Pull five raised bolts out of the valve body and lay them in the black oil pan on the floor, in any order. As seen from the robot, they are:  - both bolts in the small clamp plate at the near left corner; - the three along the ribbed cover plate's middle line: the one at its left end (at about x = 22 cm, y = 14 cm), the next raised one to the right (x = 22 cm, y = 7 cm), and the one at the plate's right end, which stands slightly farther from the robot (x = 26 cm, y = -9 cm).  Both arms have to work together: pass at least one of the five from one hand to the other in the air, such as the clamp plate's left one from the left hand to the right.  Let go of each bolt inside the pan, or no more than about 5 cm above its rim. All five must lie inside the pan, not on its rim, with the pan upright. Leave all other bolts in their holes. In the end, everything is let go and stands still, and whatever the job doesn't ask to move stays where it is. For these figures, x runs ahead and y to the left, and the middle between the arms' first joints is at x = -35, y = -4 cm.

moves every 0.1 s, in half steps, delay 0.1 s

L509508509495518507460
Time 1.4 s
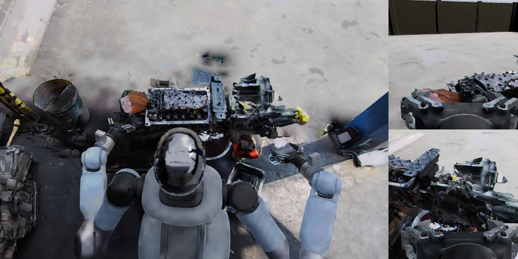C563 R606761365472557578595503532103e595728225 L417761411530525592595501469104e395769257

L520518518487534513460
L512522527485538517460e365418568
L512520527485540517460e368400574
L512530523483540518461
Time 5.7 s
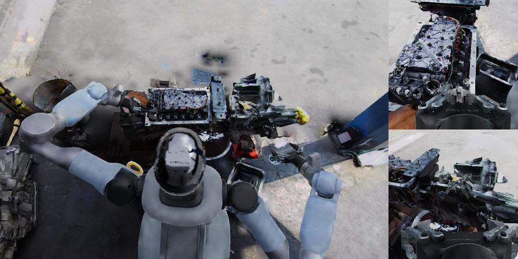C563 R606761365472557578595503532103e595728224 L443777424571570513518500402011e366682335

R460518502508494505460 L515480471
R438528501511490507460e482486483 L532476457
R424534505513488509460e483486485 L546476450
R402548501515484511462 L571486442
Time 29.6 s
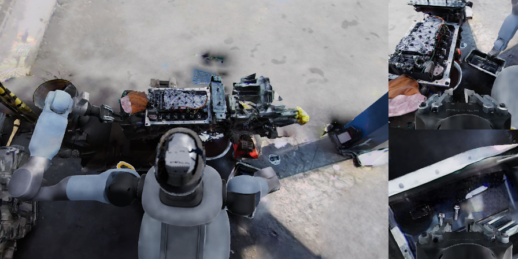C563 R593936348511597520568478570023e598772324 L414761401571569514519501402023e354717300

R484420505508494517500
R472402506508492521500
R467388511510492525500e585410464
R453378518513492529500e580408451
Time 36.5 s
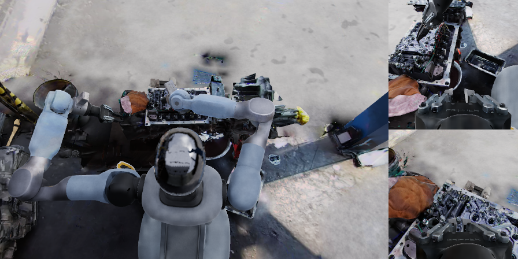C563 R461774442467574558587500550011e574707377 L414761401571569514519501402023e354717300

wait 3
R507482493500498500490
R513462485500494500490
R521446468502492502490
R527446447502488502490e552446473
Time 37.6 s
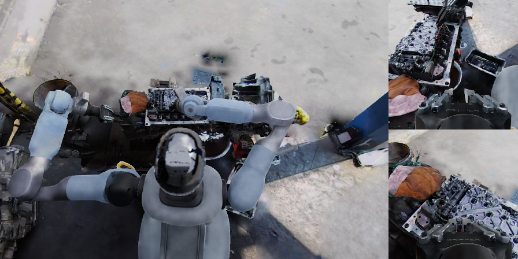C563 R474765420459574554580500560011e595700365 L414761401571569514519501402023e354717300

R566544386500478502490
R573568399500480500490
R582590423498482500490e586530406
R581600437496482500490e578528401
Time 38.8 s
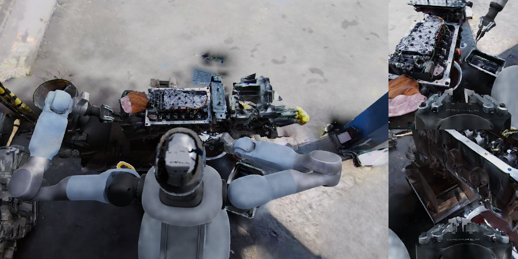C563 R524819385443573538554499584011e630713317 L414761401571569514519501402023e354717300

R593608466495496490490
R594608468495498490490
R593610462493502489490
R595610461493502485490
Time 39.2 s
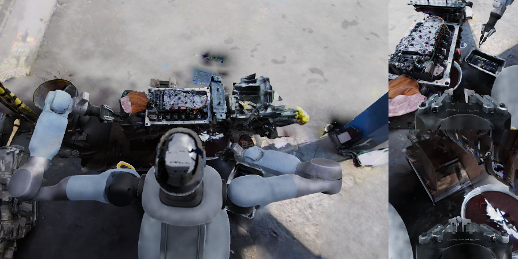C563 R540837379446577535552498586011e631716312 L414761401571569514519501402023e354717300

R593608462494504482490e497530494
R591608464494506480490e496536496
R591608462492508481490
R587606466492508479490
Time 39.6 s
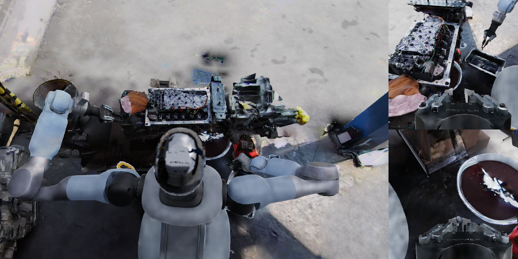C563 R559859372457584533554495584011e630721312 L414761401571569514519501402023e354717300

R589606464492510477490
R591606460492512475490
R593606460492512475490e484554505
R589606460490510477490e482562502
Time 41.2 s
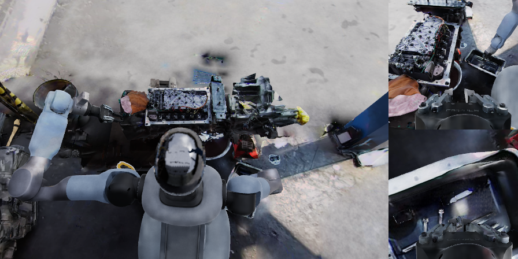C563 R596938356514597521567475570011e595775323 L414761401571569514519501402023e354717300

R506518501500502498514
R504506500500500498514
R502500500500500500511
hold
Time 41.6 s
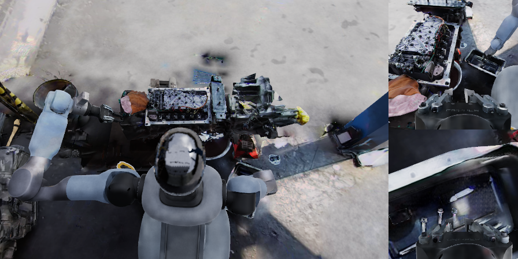C563 R597940356515597521567475569023e591778322 L414761401571569514519501402023e354717300

hold
hold
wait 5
R498480500500498504500
R498458500503496508500
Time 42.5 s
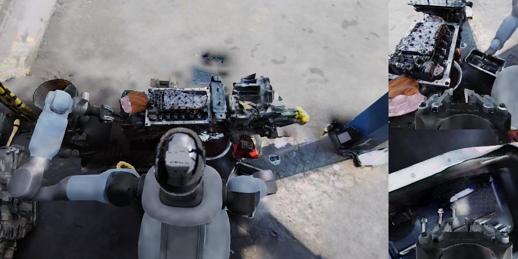C563 R596939355513597521567476570023e595775322 L414761401571569514519501402023e354717300

R499432508505492514500
R483420510506490520500
R471400511508490523500
R463386513510488527500e587408462
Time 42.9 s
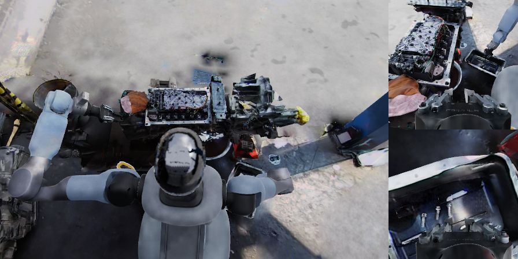C563 R597923357501597526566480573023e610762319 L414761401571569514519501402023e354717300

R451376518511486531500e578406453
R444370525511486535500
R433372532511484535500
R433374538513486531500
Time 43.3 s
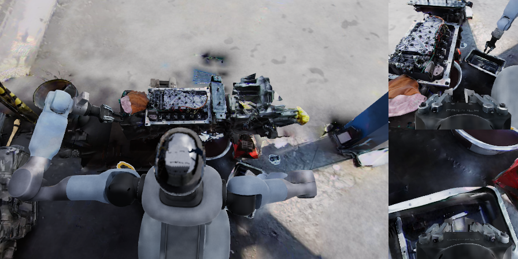C563 R589900360479593531561488578023e623745312 L414761401571569514519501402023e354717300

R425380543513486531500e529444461
R421382543513484533500e521456462
R423384543511486531500
R427386539511486529500
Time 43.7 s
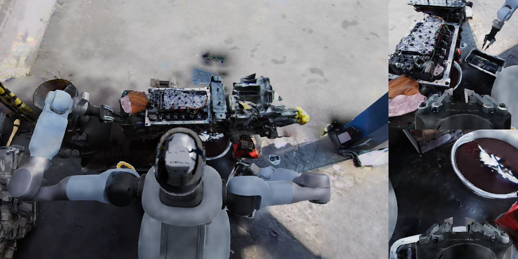C563 R573873368452581534553496584023e629732305 L414761401571569514519501402023e354717300

R424384545510488527500
R427384543510490523500
R426382545510490521500
R425382543508492519500e506482479
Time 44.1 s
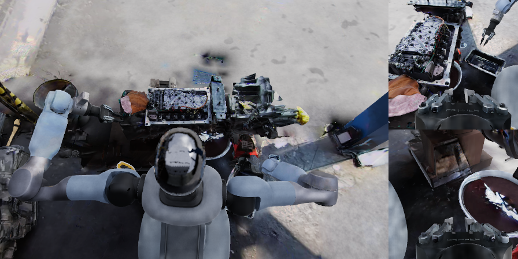C563 R558850376436569534547499588023e631726302 L414761401571569514519501402023e354717300

R423382543507494515500e504486480
R423384539505494514500
R423384537503494510500
R425380543505496508500
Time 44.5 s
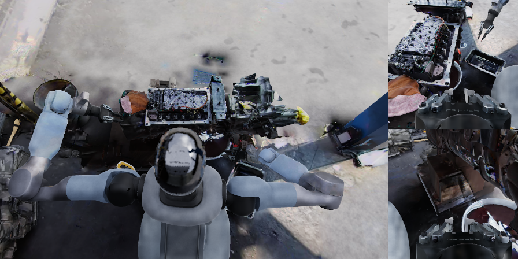C563 R544828384429562533543501590023e632722300 L414761401571569514519501402023e354717300

R423378541505498506500
R423380537
R421378539
R421378541502498500500e494522521
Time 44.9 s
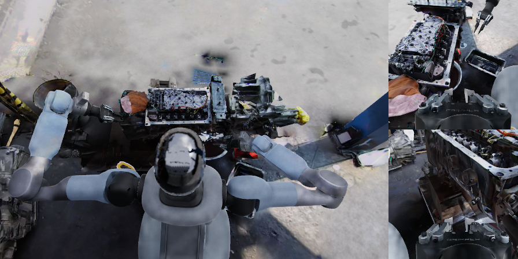C563 R529804391428561534543501590023e632722302 L414761401571569514519501402023e354717300

R421378539502500498500e491534535
R421378537502500498500
R417386543500500496500
R417388556502500496500
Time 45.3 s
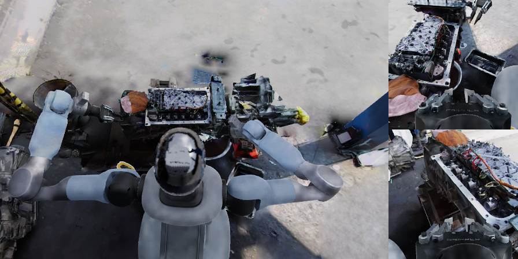C563 R516784398430563533544502590023e630724310 L414761401571569514519501402023e354717300

R416416572499500492500
R423446587497502488500e455374655
R439480600496504482500e439370646
R449496605498506480500e425396627
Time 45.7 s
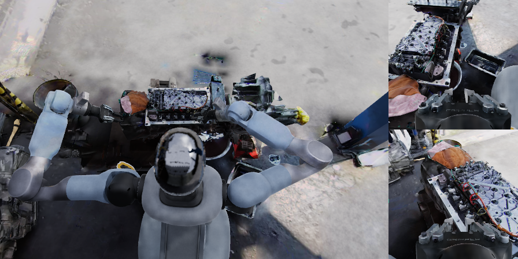C563 R497770414434568531545502589023e620715338 L414761401571569514519501402023e354717300

R462510592497506484500
R469514579497504486500
R474514567495504490500e437454560
R475510558497504490500
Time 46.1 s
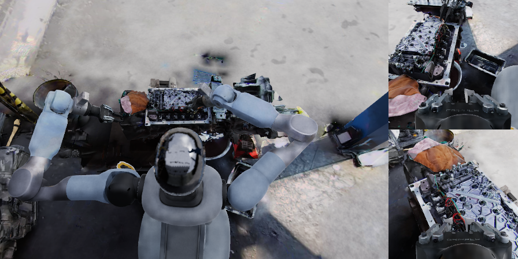C563 R489772428441575530547501588023e607702356 L414761401571569514519501402023e354717300

R484508548499502492500
R485508537499502494500
R496506522e475470514
R499500508e488474505
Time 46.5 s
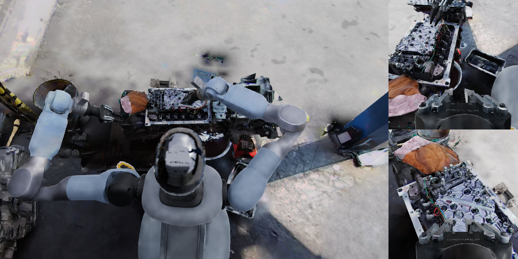C563 R485774435444577530548501588023e600698362 L414761401571569514519501402023e354717300

R505498506
hold
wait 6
R494512503
R487524507
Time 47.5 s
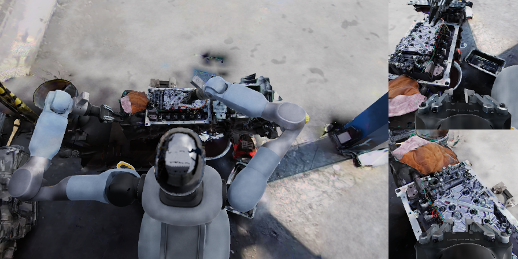C563 R485774436445578531548499588023e597695363 L414761401571569514519501402023e354717300

R479538508e472490519
R477544510e466486521
R483536512
R487528511
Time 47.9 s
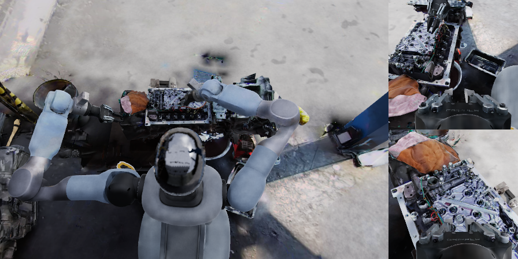C563 R481781438445578531548499588023e592694367 L414761401571569514519501402023e354717300

R491522507e475482512
R492518503e475470508
R500508504500500498477
R502502504500500500477
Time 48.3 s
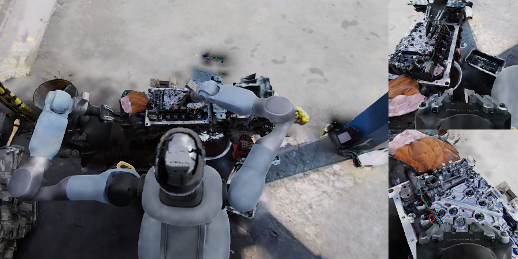C563 R479785439445578530548500588014e589692368 L414761401571569514519501402023e354717300

R500500502500500500487
R500500500500500500492
R500500500500500500492
R500500500500500500492
R500492500
R500484500
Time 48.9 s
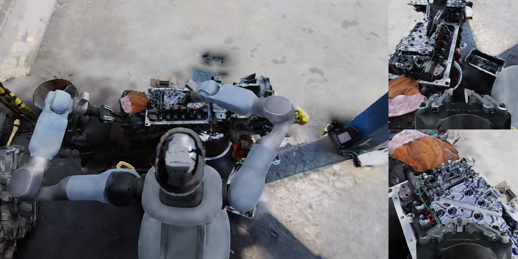C563 R479784439445578530548500587009e588690368 L414761401571569514519501402023e354717300

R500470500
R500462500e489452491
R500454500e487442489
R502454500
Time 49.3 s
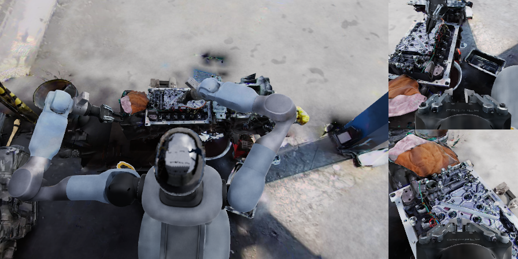C563 R479777439445578531549500587010e587686367 L414761401571569514519501402023e354717300

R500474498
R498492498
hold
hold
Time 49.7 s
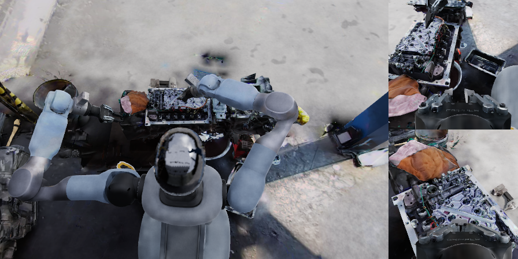C563 R479774439445578531549500587000e587682366 L414761401571569514519501402023e354717300

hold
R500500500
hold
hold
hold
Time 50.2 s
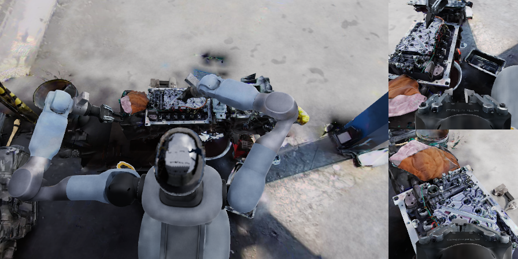C563 R479774439445578530548500588000e587682366 L414761401571569514519501402023e354717300

R500500502500500500524
R500500500500500500524
R500500500500500500519
R500500500500500500505
hold
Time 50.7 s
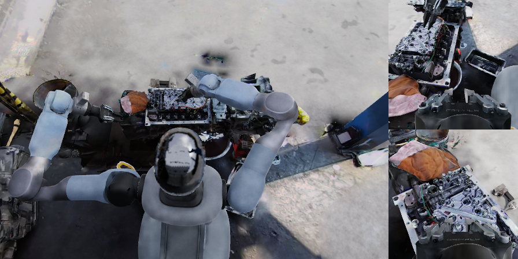C563 R479774439445578530548500588023e587682366 L414761401571569514519501402023e354717300

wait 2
R502510500
R502520498
R504526498
R504528498e484484503
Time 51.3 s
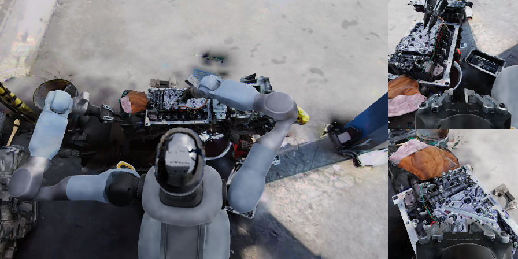C563 R479777439445578530548500588023e586682367 L414761401571569514519501402023e354717300

R504520500e482476502
R504514500
R502504502502500500477
R500502500502500500477
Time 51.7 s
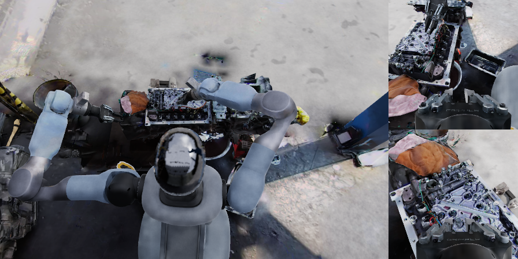C563 R480780439445578531548500587014e585681367 L414761401571569514519501402023e354717300

R500502500500500500486
R502502500500500498492
R502502500500500498492
R502502500500500500492
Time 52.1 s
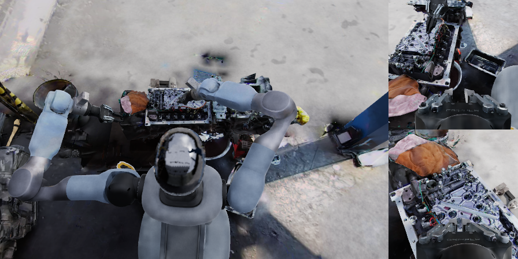C563 R479780439445578531548500588010e584680367 L414761401571569514519501402023e354717300

R502494500
R502486500
R502476500e489468493
R498468502e487462491
R500468502
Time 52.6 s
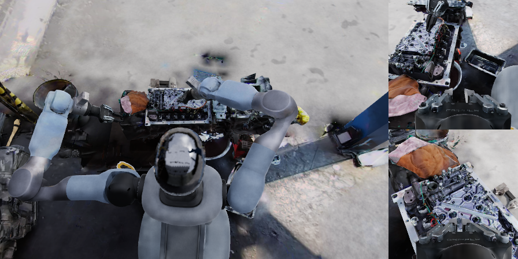C563 R480776439445577531549500587010e584677366 L414761401571569514519501402023e354717300

R500470500
R500482500
R500490502e494488497
Re494490499
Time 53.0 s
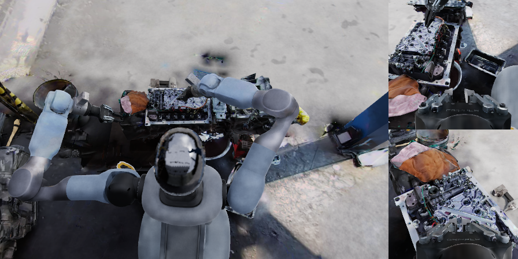C563 R480772439445577530549500587010e583674365 L414761401571569514519501402023e354717300

hold
hold
hold
R505482492
R513464485
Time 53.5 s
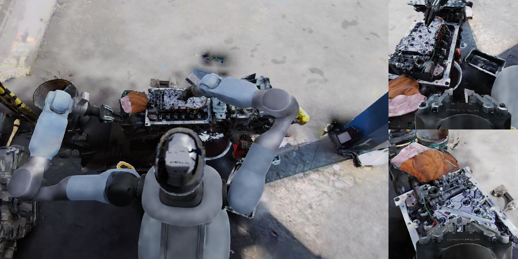C563 R480771438445578530548500588010e584672363 L414761401571569514519501402023e354717300

R525452468
R532452451502498502492
R541476422e559470439
R552502401502498502492e568482432
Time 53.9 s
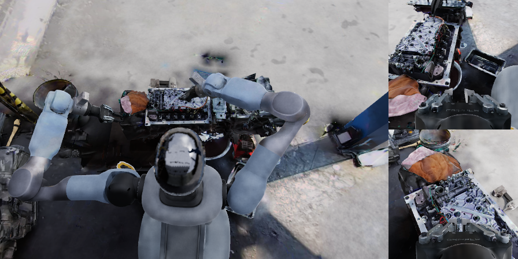C563 R486762429444577532548499588010e593668354 L414761401571569514519501402023e354717300

R560524382
R564532378500498502492
R566552388500498504492
R570570401
